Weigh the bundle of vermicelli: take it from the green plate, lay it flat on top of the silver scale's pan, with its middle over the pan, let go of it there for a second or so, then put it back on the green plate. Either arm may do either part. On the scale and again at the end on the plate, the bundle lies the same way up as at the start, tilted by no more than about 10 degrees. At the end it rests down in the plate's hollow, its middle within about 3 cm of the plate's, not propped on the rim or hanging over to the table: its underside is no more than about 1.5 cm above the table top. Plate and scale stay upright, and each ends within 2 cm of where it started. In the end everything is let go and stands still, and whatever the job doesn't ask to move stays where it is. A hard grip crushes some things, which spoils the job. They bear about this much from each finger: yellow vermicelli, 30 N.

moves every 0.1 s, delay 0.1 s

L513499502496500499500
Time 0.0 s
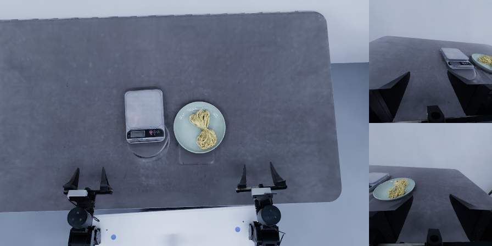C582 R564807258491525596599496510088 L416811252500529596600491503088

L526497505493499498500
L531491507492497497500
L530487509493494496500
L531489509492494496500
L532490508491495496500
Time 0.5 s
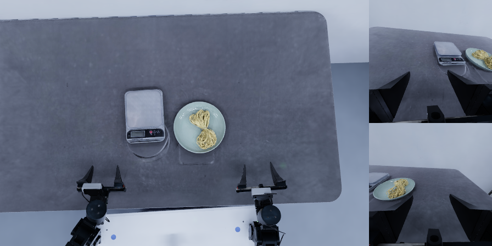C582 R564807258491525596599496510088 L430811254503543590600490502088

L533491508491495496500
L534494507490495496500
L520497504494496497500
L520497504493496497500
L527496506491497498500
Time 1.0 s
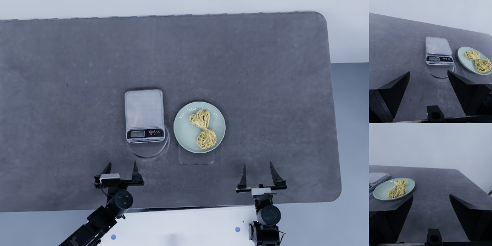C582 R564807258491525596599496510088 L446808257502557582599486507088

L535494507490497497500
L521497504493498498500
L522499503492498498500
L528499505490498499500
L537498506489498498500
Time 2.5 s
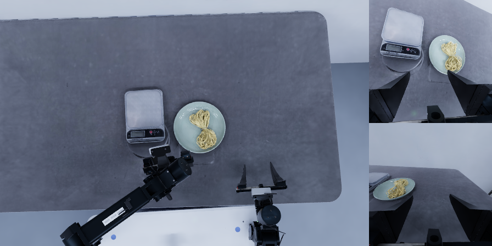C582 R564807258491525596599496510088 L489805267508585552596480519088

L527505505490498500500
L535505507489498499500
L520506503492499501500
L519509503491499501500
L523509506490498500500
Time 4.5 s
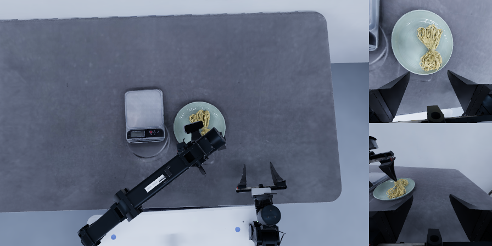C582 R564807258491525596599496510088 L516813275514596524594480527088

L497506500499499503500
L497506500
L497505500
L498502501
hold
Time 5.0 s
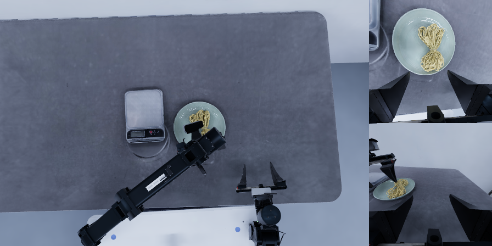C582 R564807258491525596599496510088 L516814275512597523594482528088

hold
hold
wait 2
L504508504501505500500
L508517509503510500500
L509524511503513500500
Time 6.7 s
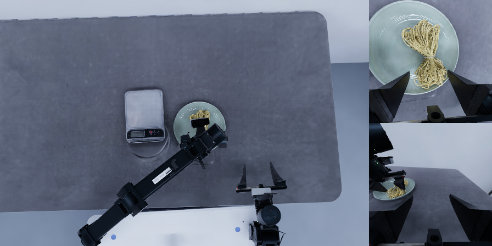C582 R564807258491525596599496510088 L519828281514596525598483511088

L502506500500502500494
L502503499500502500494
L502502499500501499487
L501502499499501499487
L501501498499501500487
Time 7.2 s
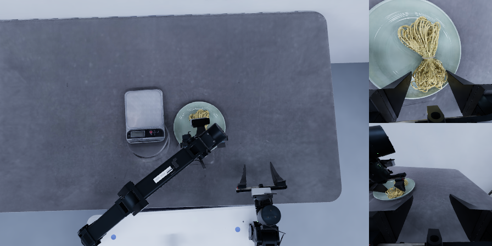C582 R564807258491525596599496510088 L520830282514596525598482510075

L501500498499501500487
L501500499499501500487
L501500499500501499487
L501500499500500499494
L501500499500500500494
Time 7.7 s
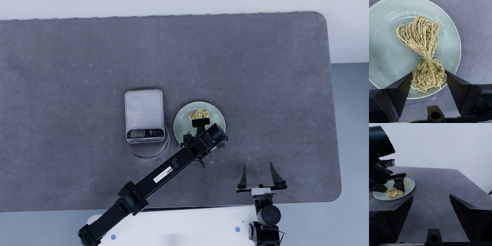C582 R564807258491525596599496510088 L520830281515596525598482510073

L500500499500500500494
L500500499500500500504
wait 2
L499490499
L498479498
L490463500
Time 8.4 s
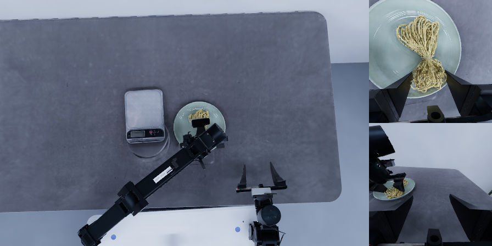C582 R564807258491525596599496510088 L519828281514596524598483510073

L482453504
L471461509
L464475514
L463487514
L465493515
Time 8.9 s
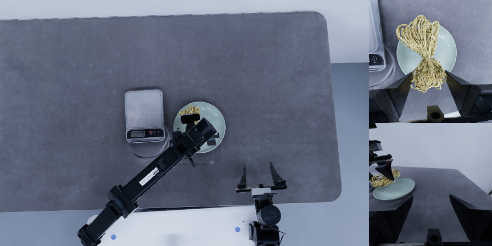C582 R564807258491525596599496510088 L508815283514596524598483511073

L466493516
L467494517
L466495517
L465495517
L466495516
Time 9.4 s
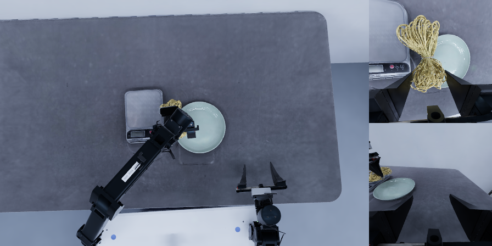C582 R564807258491525596599496510088 L491814288514596523598483511073

L466494516
L465495516
L465495516
L467499516
L472501514
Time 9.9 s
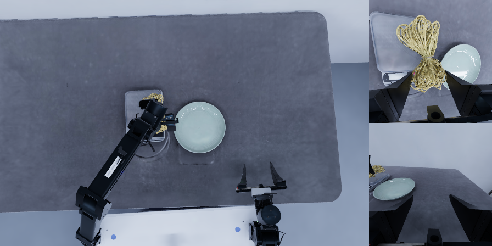C582 R564807258491525596599496510088 L474814294514596523598483511073

L478502511
L483501510
L488499508
L493501506
L496503505
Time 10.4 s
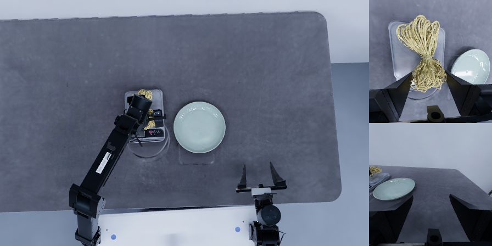C582 R564807258491525596599496510088 L464818298515596523598482511073

L497504505
L498503504
L497503505
L497503505
L497503505
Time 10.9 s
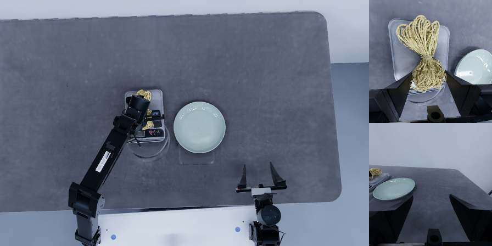C582 R564807258491525596599496510088 L463821298515596523598482510073

L497502504
L499499503
L499499502
L499499501
hold
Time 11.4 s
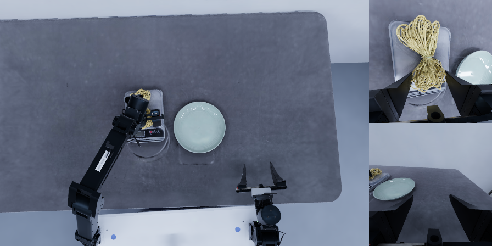C582 R564807258491525596599496510088 L462822299516596524598481510073

hold
L499499501
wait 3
L500499500500500500516
L500499500500500500516
L500499500500500500511
hold
hold
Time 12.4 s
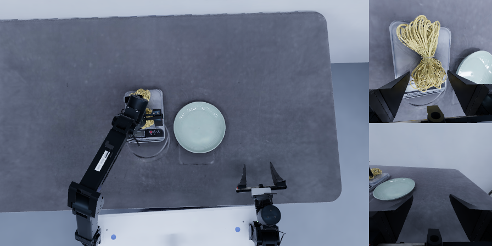C582 R564807258491525596599496510088 L462822299516596524598482510087

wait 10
L500500500500500500494
L500500500500500500494
L500500500500500500487
L500500500500500500487
L500500500500500500487
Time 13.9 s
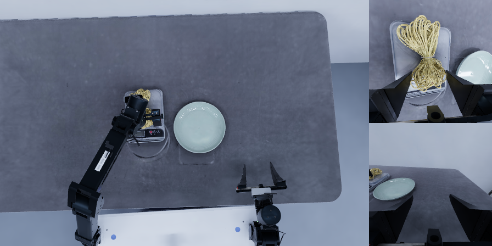C582 R564807258491525596599496510088 L462821299516596524598481510075

L500500500500500500487
L500500500500500500487
L500500500500500500494
L500500500500500500494
L504489499500500500494
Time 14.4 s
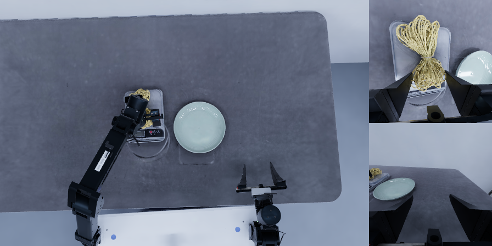C582 R564807258491525596599496510088 L462821299516596524598481510073

L508479498500500500504
L521479494
L530485489
L534490487
L534497488
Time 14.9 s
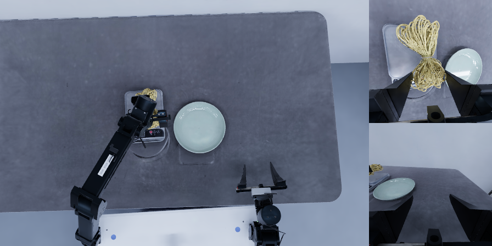C582 R564807258491525596599496510088 L471813297517595525598481508073

L533502489
L534504489
L523504493
L523503493
L527503493
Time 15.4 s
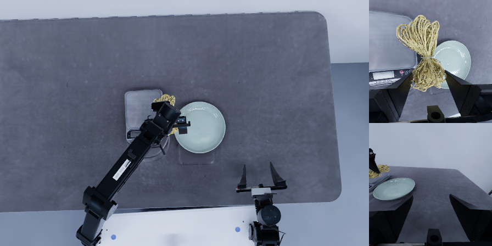C582 R564807258491525596599496510088 L487812292517596524598481508073

L535503489
L525504490
L522506492
L526506494500498502500
L535507490
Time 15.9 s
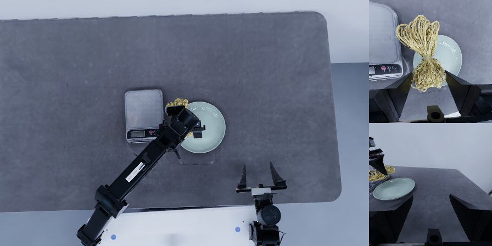C582 R564807258491525596599496510088 L502812289516595525598481509073

L525507490
L516517493
L512523497500497502500
L515526498
L516524495
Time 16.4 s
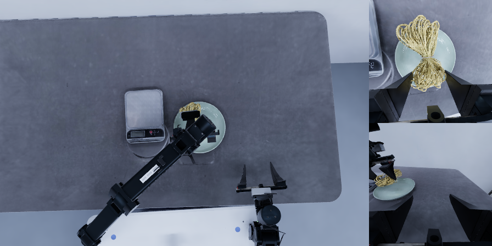C582 R564807258491525596599496510088 L513818284516596524598481509073

L509517498
L503514502
L500515503
L499516502
L499514502
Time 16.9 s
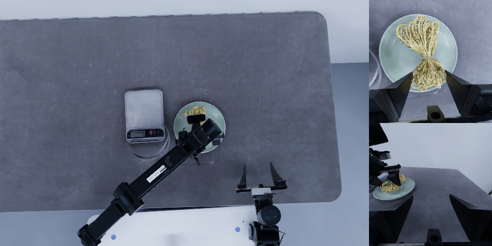C582 R564807258491525596599496510088 L515823283516596524598482509073

L499512503
L499512502
L499511502
L499510502
L499507502
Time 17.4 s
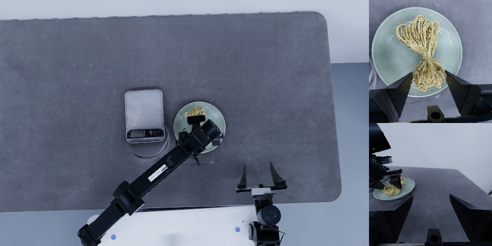C582 R564807258491525596599496510088 L516827283516596524598482509073

L498506502
L498505501
L498505501
L498505501
L498504501
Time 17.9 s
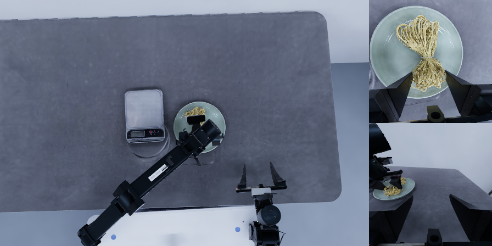C582 R564807258491525596599496510088 L516828283516596524598481509073

L499504501
L499502501
L500502500
hold
hold
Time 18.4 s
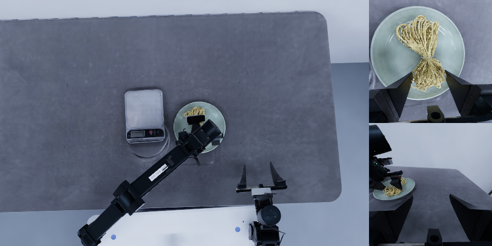C582 R564807258491525596599496510088 L515829284515596525598483510073

hold
L500500500500500500516
L500500500500500500515
L500500500500500500511
hold
hold
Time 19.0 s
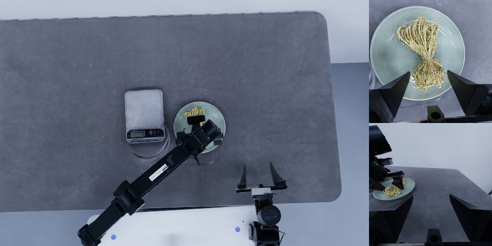C582 R564807258491525596599496510088 L515829284515596525598483510087

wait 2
L498490497
L496479494
L493462489
L490448487
L483445482
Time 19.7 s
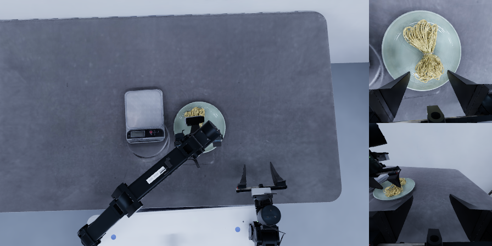C582 R564807258491525596599496510088 L514821281514596524598483510087

L477449478
L476459478
L478467480
L487482488
L494493495
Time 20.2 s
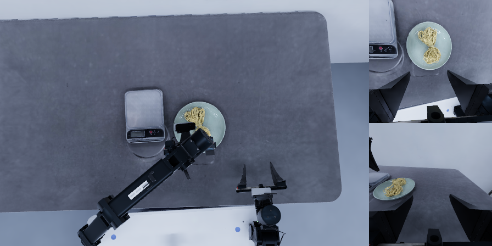C582 R564807258491525596599496510088 L506800273515596525598482510087

L498500499
L498500499
hold
hold
L499498500
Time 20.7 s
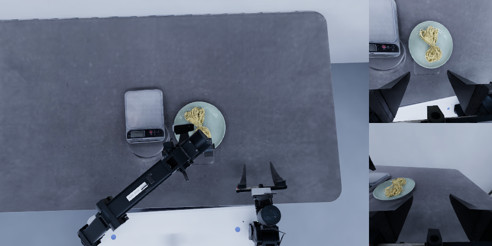C582 R564807258491525596599496510088 L505800272514596525598483510087

L499498500
hold
hold
hold
hold
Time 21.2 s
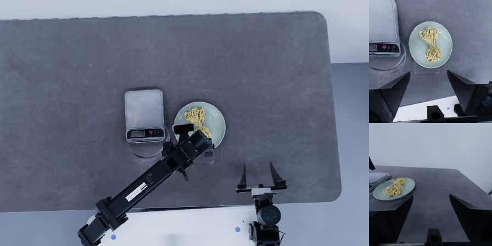C582 R564807258491525596599496510088 L505800272515596525598483510087

hold
hold
hold
hold
hold
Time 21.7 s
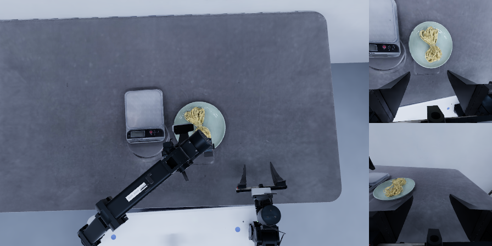C582 R564807258491525596599496510088 L505800272515596525598482510087

hold
hold
hold
hold
hold
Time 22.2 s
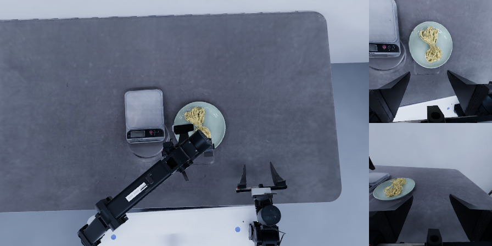C582 R564807258491525596599496510088 L505800272515596525598482510087

done
